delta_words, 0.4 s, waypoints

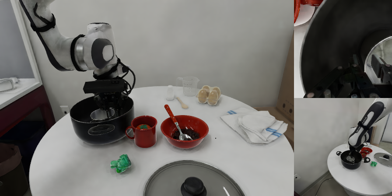R -154 370 656, 1 100 1, -100 1 5, 24. Camera 429, -3 42 91, 100 6 0

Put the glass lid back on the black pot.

R left 2 up 3 near 3 tipaway 0 close 1
